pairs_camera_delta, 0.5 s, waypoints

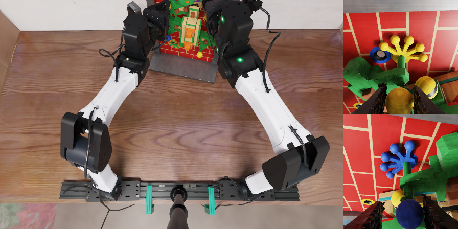R 111 -333 594, -15 -91 39, 19 36 91, 37. L -17 -339 671, 42 -85 31, 3 -33 -94, 23. Camera 873, -1 -34 -94

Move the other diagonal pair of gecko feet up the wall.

R: position x=+2 y=+14 z=+2 rotation rx=-1.0 ry=+0.0 rz=-0.3 grip=+19 | L: position x=+0 y=+0 z=+0 rotation rx=+0.1 ry=+0.1 rz=+0.0 grip=-11
